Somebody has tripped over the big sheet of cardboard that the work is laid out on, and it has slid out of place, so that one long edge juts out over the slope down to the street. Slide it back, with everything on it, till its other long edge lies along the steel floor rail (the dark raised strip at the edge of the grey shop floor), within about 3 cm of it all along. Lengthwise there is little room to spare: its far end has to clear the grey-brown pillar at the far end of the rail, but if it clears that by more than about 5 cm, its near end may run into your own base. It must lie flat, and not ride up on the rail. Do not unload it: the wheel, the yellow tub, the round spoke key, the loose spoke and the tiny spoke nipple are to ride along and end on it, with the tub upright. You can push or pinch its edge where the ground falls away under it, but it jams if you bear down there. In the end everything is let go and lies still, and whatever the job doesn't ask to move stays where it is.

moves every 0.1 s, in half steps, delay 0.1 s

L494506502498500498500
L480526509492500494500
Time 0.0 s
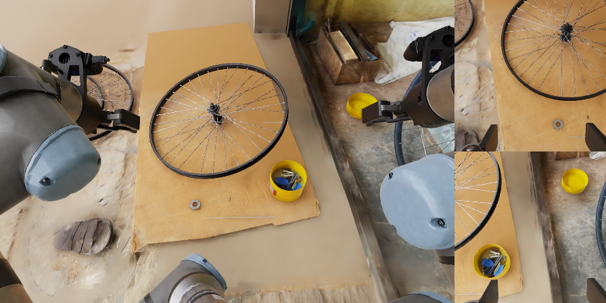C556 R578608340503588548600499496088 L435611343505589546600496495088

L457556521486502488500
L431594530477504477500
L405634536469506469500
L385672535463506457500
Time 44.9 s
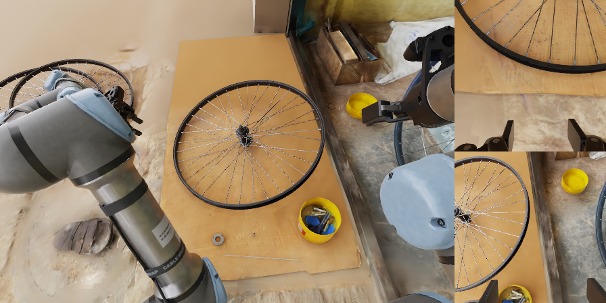C556 R578608340503588548600499496088 L408696415557582507511500401058

L484434496500500500516
L490460498500500500508
L494480498
L498490500
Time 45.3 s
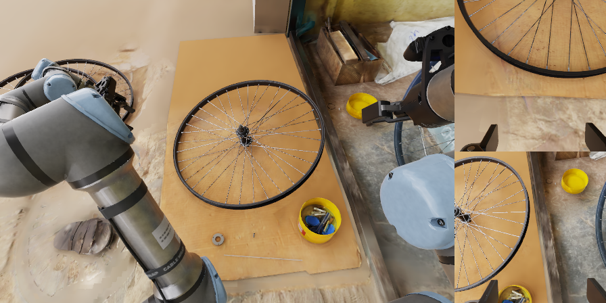C556 R578608340503588548600499496088 L406685414557582506511500401087

L498494500
hold
hold
hold
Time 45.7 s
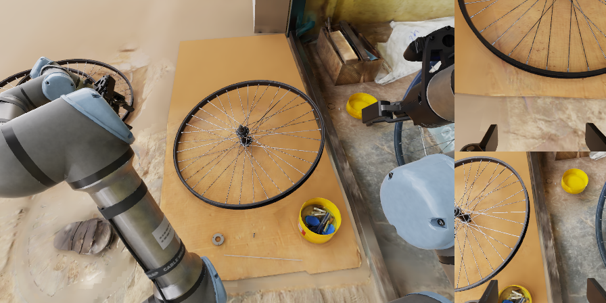C556 R578608340503588548600499496088 L405684414557582507511500401088

hold
hold
hold
hold
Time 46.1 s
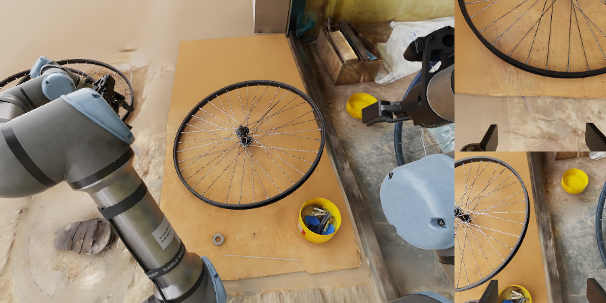C556 R578608340503588548600499496088 L405684414557582507511500401088

hold
hold
hold
hold
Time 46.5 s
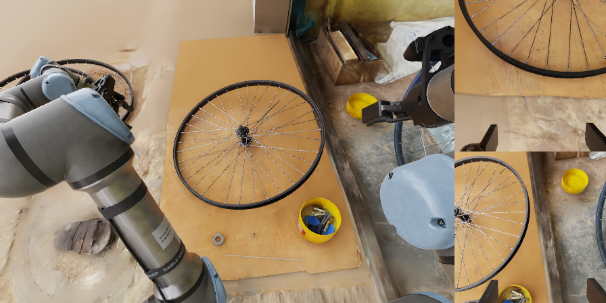C556 R578608340503588548600499496088 L405684414557582507511500401088

hold
hold
hold
hold
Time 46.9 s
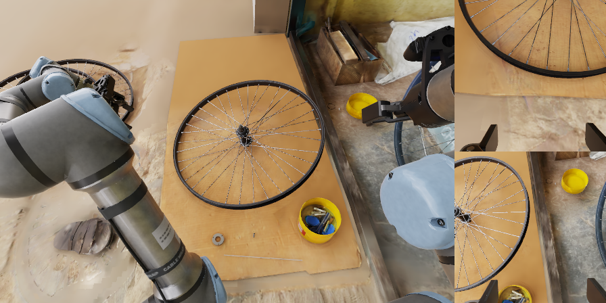C556 R578608340503588548600499496088 L405684414557582507511500401088

done
